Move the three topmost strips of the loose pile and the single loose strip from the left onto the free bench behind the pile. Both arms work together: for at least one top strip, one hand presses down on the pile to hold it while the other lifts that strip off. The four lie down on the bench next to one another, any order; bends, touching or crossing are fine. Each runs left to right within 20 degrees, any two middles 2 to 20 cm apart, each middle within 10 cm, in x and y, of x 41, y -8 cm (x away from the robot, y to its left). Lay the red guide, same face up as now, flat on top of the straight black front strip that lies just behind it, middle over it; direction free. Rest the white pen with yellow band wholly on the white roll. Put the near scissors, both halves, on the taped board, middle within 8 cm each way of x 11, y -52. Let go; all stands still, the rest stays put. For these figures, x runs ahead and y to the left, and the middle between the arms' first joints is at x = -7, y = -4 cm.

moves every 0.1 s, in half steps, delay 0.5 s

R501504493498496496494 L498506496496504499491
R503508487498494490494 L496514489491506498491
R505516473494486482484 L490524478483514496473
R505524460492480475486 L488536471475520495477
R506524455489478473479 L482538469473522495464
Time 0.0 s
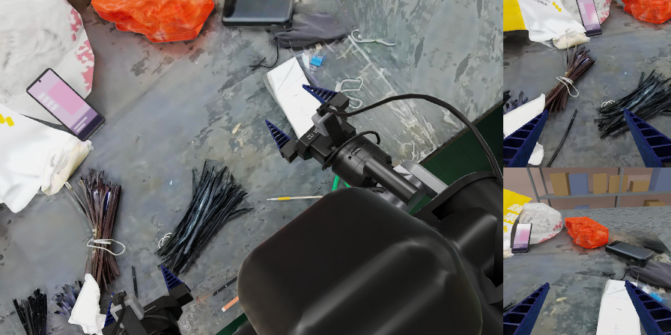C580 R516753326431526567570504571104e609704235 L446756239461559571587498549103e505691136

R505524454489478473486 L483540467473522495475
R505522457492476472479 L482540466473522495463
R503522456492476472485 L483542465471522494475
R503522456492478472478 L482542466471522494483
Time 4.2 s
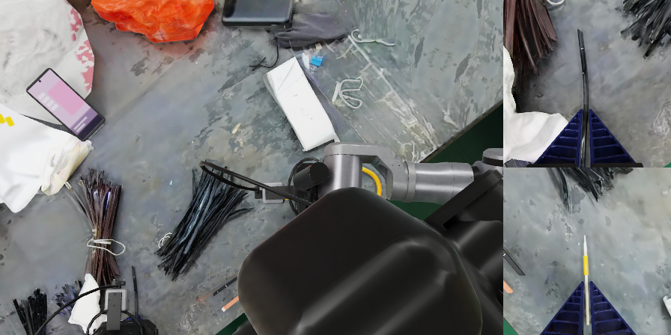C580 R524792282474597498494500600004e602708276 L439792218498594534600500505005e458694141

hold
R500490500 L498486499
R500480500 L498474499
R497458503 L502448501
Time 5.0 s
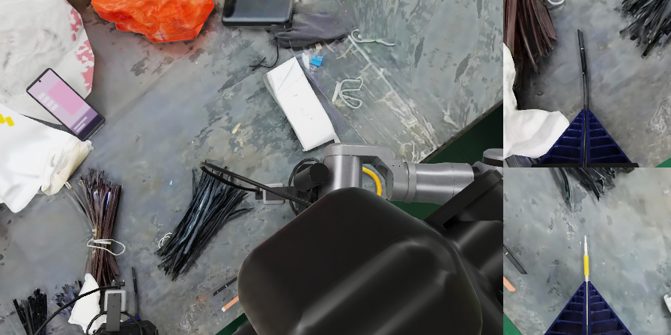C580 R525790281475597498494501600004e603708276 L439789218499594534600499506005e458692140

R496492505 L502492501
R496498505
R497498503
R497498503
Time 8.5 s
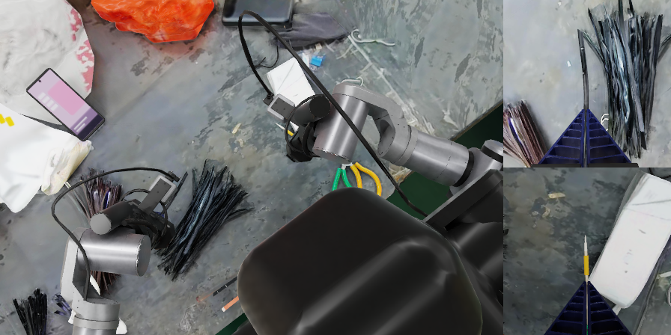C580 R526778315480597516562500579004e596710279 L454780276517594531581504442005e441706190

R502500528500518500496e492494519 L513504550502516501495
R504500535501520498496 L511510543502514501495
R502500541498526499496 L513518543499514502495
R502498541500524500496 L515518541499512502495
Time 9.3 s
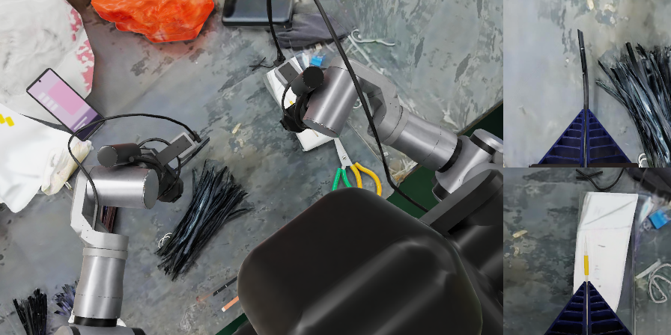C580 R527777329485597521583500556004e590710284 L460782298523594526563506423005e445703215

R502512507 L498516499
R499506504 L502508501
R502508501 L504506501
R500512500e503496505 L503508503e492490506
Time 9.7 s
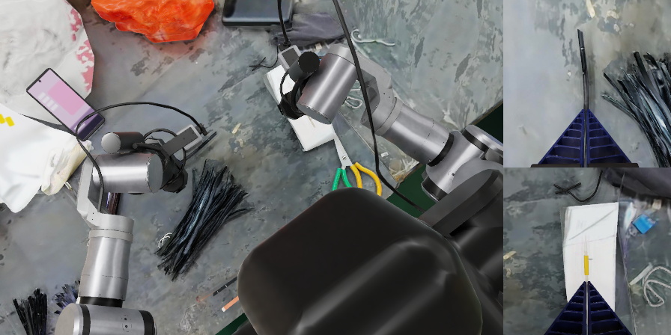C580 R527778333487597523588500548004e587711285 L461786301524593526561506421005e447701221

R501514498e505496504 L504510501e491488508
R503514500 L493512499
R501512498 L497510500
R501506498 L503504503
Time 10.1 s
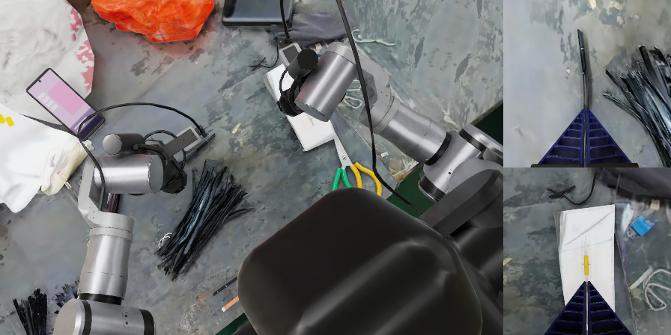C580 R527780335488597523589500545004e586711286 L460789300524594525561506421005e447700222

R500504497 L506500502
R500504497500500500516 L503500503502500501514
R500502497500500500516 L503500503502500501512
R501502496500500500512 L501502498500500500509
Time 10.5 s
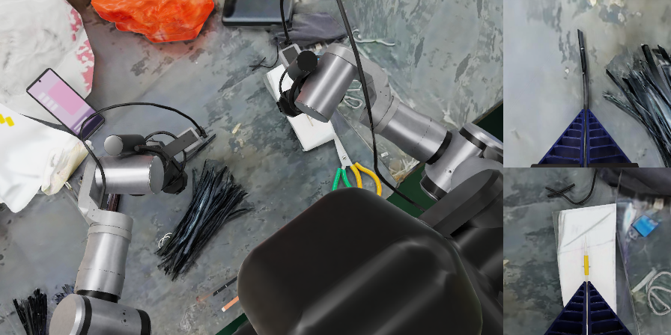C580 R527782335488597523589500545004e587710286 L460791300524594525561506421005e446699223

hold
hold
hold
hold
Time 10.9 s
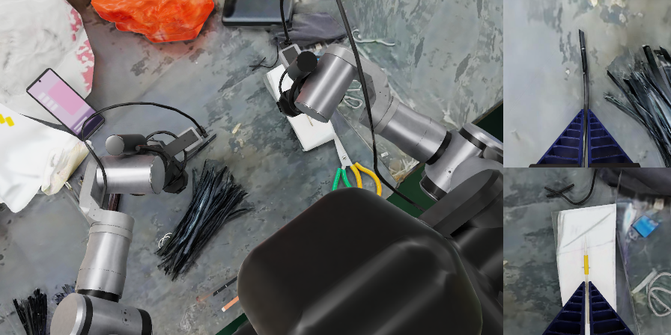C580 R527782335488597523589500545018e587711286 L461791301523594526561507421016e446699223

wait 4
R506476492 L500480500
R512450486498502499500 L501460498
R529464472498506499513 L513448488
R540488456498506499513 L522444477
R550504448495506496507 L526448472503502497500
R546502452496506499512 L534470463
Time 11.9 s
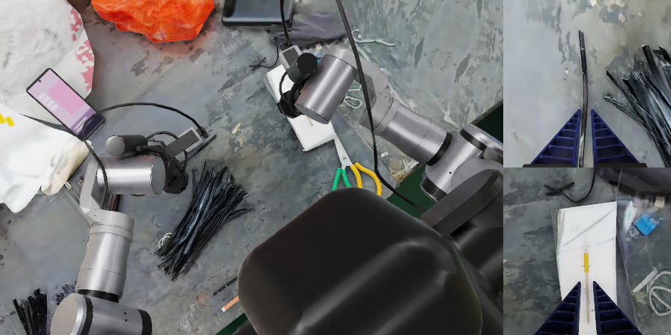C580 R527782334488597523589500545019e587711285 L461791301523594526561506421016e446699222

R547502451496508499511e550488475 L540490453501502496500
R551502446497508497507e552484473 L546498442500502494500
R531502463 L528498461
R532504462497504497500 L531500461500502497500
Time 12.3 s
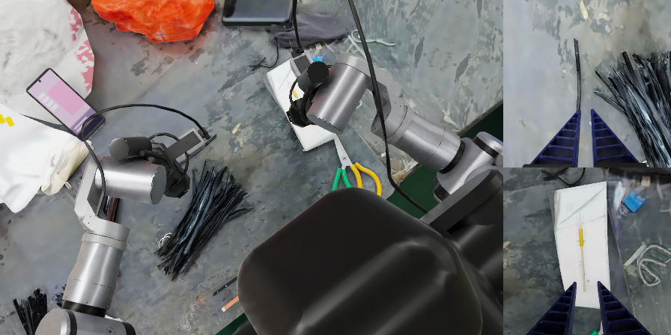C580 R534777325490597521591500542031e594710281 L464780296524594526561506421016e440699216

R540506456497506497500 L539502451501500496500
R549510445494506498500 L547506438
R531506466 L531502463
R521514481498504499500e522488493 L531502463501502496505
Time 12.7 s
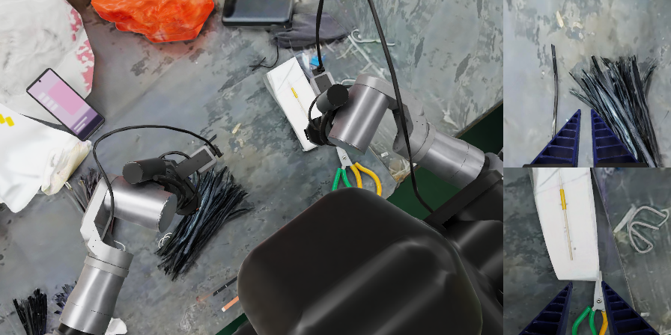C580 R542778315492598519593500537042e603708274 L471778287526593526561505421016e438700207

R517526486e518490491 L534502453501500496505
R522536477 L546504439
R516524485 L531500463
R506516492 L531502461501502496500
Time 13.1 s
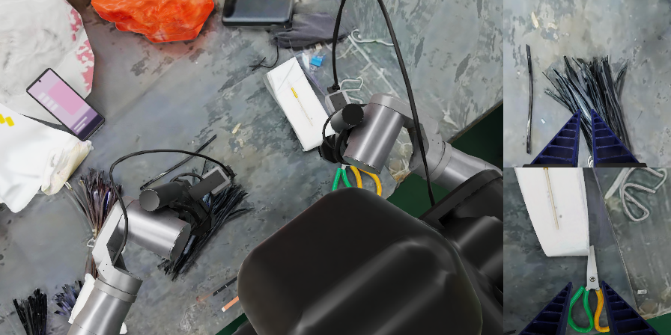C580 R550779306494598516594501534042e609707268 L478779277528592527561504421016e438703199

R502516501 L533504452
R503518500 L547506438500500494500
R503512500 L531500463
R502504501 L530500462
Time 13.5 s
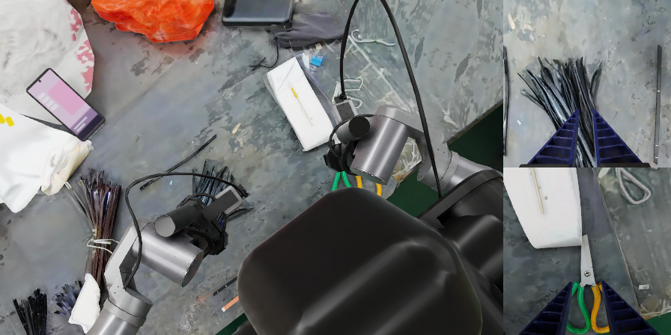C580 R553784303494598516595500532042e611705265 L485779268530591527561503421020e439704191

L534502453501500496500
L549504436498500493500
L527502462
L531504463500502497500
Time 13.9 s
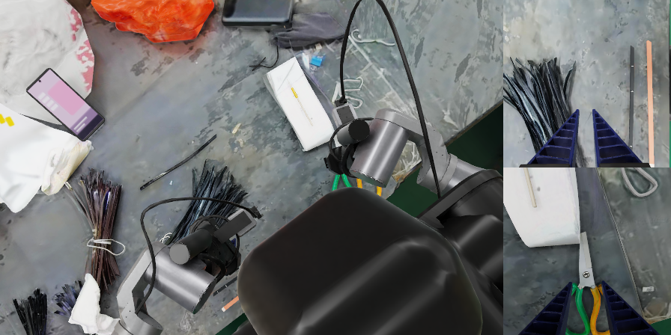C580 R553787303494598517595500532042e611706265 L492780259533590527561502421020e441705183

L532510456501500498500
L540510447500500494500
L528506464
L517514477e518504476
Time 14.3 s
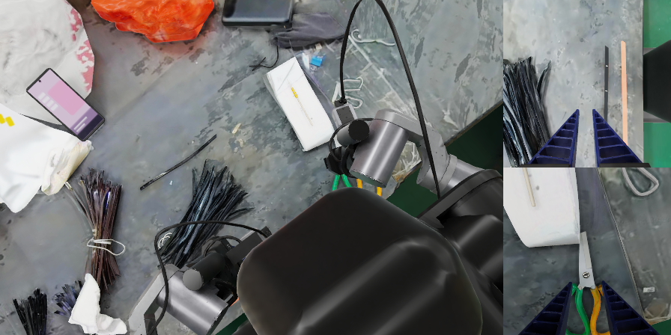C580 R553787303494598517595500532042e611706265 L499780250535590528562500421020e443706176

L513520485
L509522489
L509518492
L509516492
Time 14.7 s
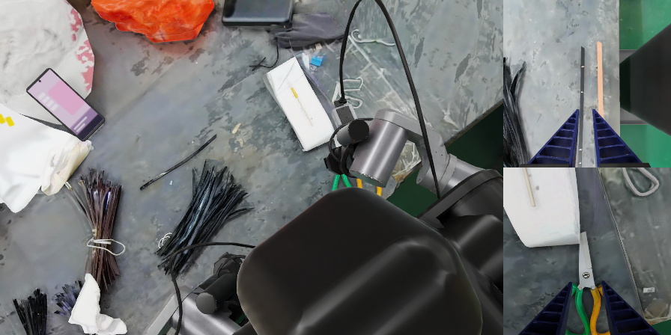C580 R553787303494598516595500532042e611706265 L505782242536589528562500421020e446706170

L507512495
L503510497
L502510501
L502512501
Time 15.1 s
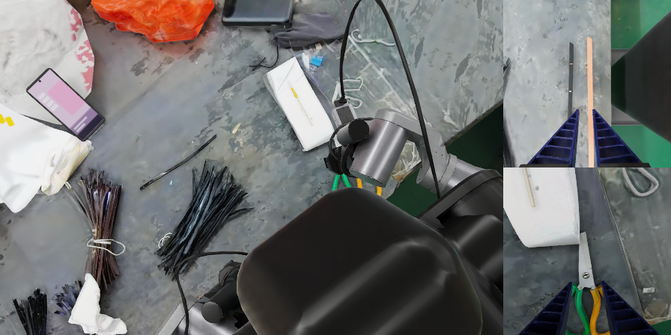C580 R553787303494598516595500532042e611706265 L507786239536589528562500421020e448707167

L502512501
L502508501
L502504501
hold
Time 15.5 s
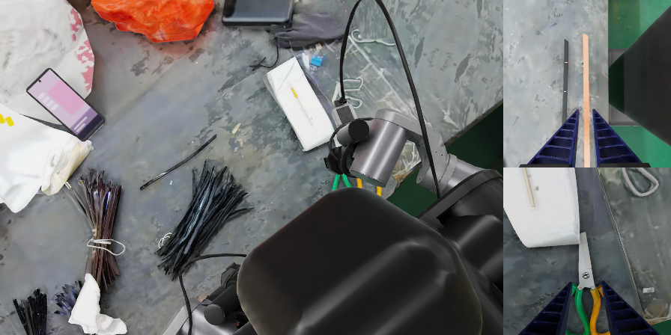C580 R553787303494598516595500532042e611706265 L507788238536589528562500421020e449707166

hold
hold
hold
hold
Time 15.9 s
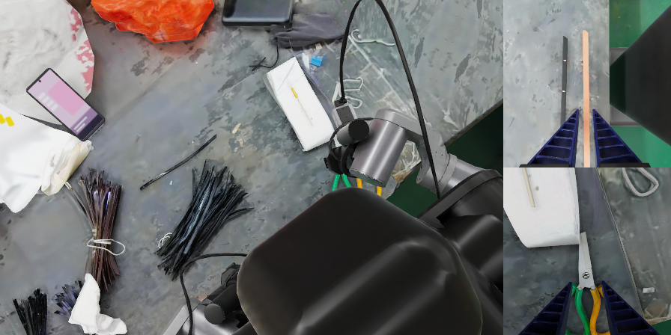C580 R553787303494598516595500532042e611706265 L507790238536589528562500421020e450707166

hold
R500504500 L502502501
R500506500 L503506500
R497512500 L501508498
R494518500500498500500 L500510500
R494516498 L500506500501500498486
R497510497 L500502500501500498486
R497504497499498502460 L498502496500500500494
R497502497499498502460 L498502496
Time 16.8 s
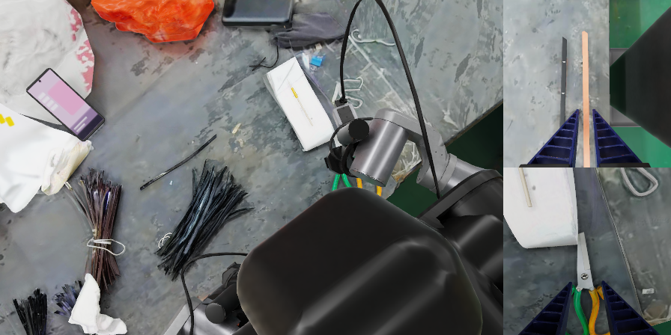C580 R553788304494598517595500532042e611706265 L508791238536589528562500421020e450708167

R498502499500500500472 L498502496
R500502500500500500478 L497502497
R498502499500500500478 L497502497
R498500499500500500478 L497502497
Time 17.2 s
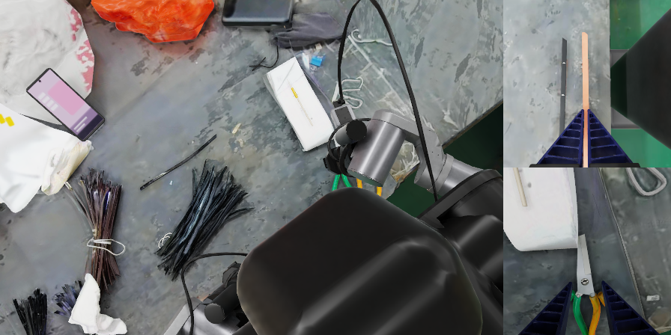C580 R553790303494599516594500534028e610706265 L508791239537588529562500421007e450708166

L497488500
L495474503
L499476510
L498488512
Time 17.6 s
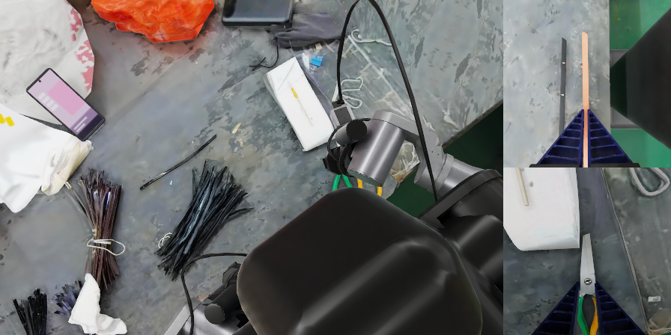C580 R553790304494598516594500534023e610706265 L508791239537588529562500421007e450708166

R500484494 L499496507
R502470491 L501496508
R502466494 L501496508
R504480501 L501494508
R502484501 L502496507
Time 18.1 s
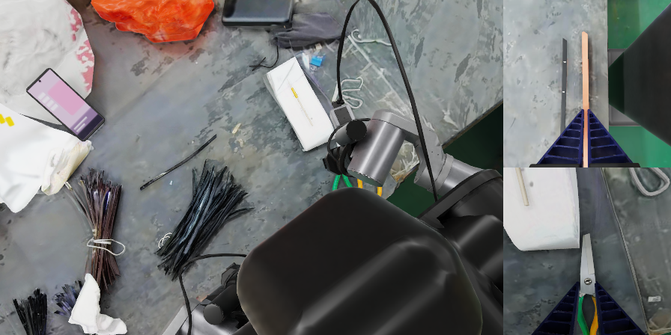C580 R553790304494598516594500534023e610706265 L507789238537589528561500421007e449707166

R503482500 L502498504
R503480500
R503484500
R503486500
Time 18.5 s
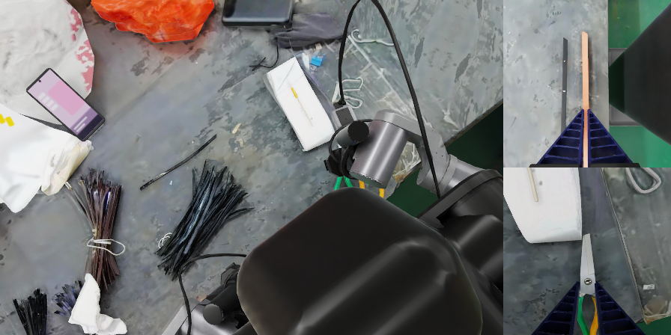C580 R553786302494599516594500534023e612705265 L507789238537589528561500421007e449707166

R502486501
R502484501
R502486501
R503492503
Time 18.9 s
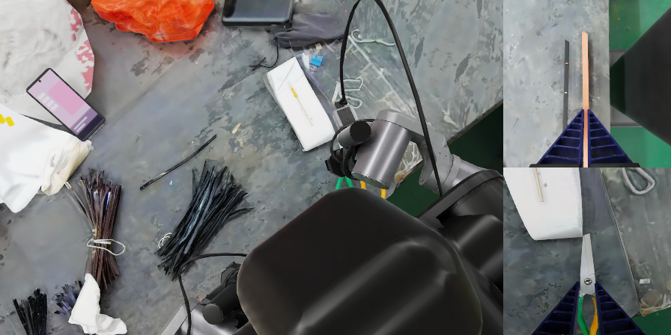C580 R553783301494599516594500534023e612705265 L507788239537588529561500421007e449707166

R503496503
R503496503
R502496504
R502496504
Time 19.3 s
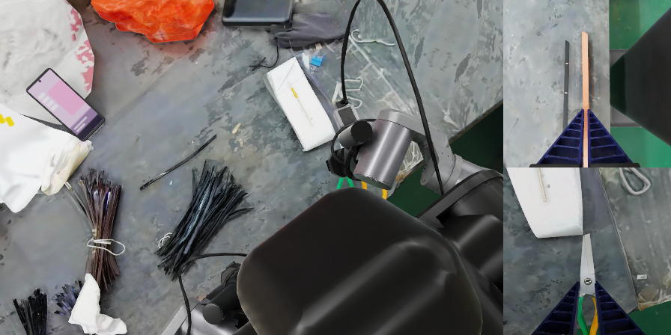C580 R553780301494599516594500534023e613704265 L507788239537588529561500421007e449707166

hold
hold
hold
hold
R511500512 L488502514500502500500
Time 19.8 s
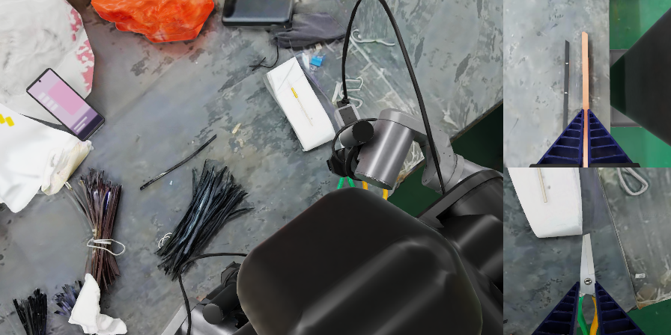C580 R553780301494599516594500534023e613704265 L507788239537588529561500421007e449707167

R522500524 L480502527500504500500
R540502542 L477506530
R548502551 L482512521499504502500
R553500555 L484514515
R551500554 L491506511
R551502554 L497502503
R554502557
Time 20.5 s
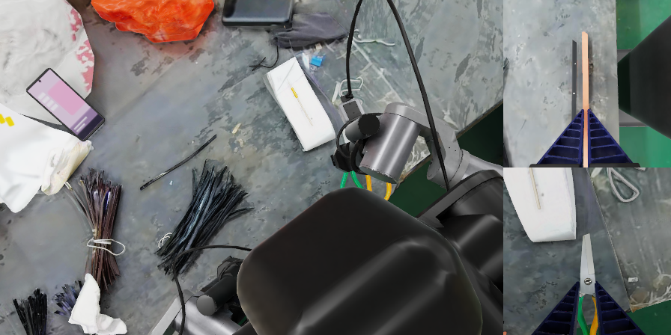C580 R557780305493599516594501534023e616702267 L504789243538588528560500420007e447707170

R534502534
R534502534
R540502542
R555500559
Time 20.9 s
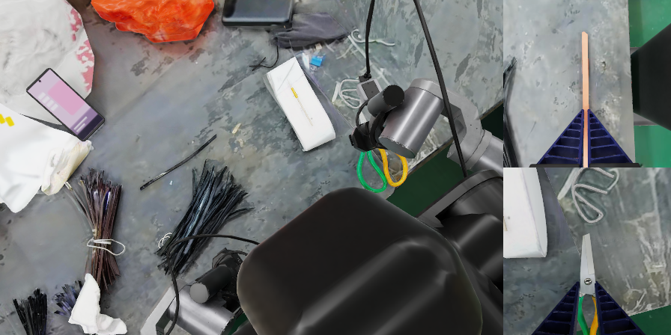C580 R567780316493598516594501534023e620697270 L503790245538589527559499420007e446707173

R533500536
R531500534
R534502537
R541502545
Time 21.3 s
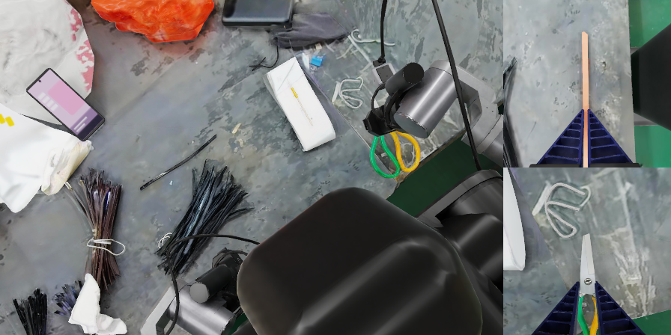C580 R574780325493599516594501534023e622694273 L503791245538589527559499419007e446707173

R530502533
R517502520
R511510515
R510516513
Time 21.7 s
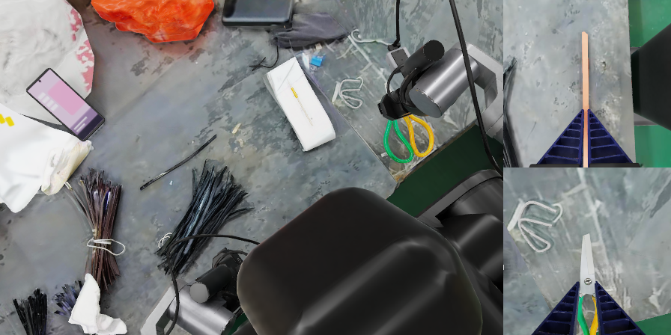C580 R580780331493599516594501534023e623691275 L503791245538589527559500419007e446707173

R511518509
R507516504
R505512504
R503510503
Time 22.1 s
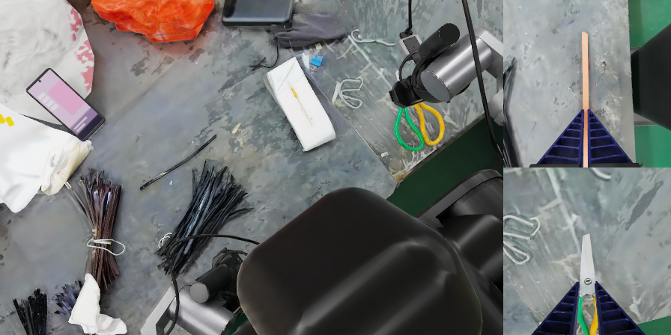C580 R586780338494598516594500534023e623690278 L503791245538589527559500419007e446707173

R502510501
R500514497
R498514499
R500512497
